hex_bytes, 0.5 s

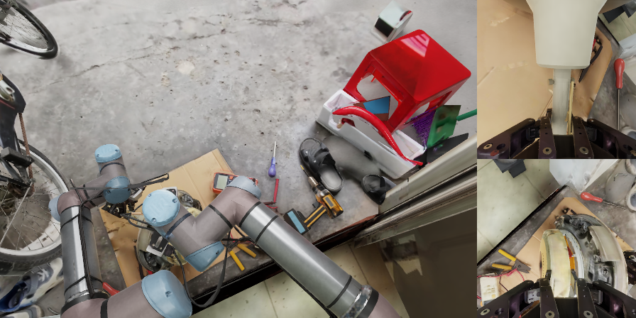R -192 877 167, -9 100 4, -93 -10 37, 35. L -427 1070 266, -5 92 -40, -45 -38 -81, 29. Camera 1138, 0 91 42, 100 0 0

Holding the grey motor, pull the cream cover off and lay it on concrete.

80574F791800800800FE8800800800800800800FF1
